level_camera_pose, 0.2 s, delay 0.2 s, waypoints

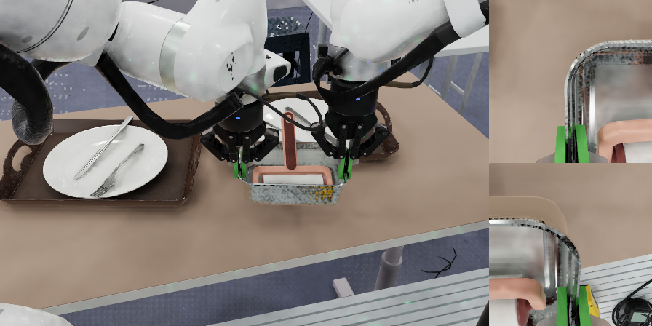R 172 511 649, 0 99 -14, 100 0 -4, 8. L -7 512 652, 1 99 14, 100 0 -4, 8. Camera 632, 0 61 79, 100 0 0
R543628412500599486600500496008 L498628413501599514600500496008

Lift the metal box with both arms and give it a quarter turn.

R541628406496599487595500468000 L499628420504599513595500468000
